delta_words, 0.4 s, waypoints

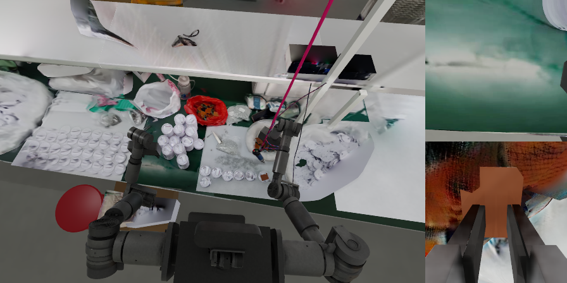R 345 1256 517, 2 100 1, 75 -1 -66, 12. L -344 1194 434, 2 100 0, 100 -2 -7, 80. Camera 1289, 1 92 40, 100 -1 0

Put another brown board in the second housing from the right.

R up 6 near 1 tipaway 0 open 2 L right 0
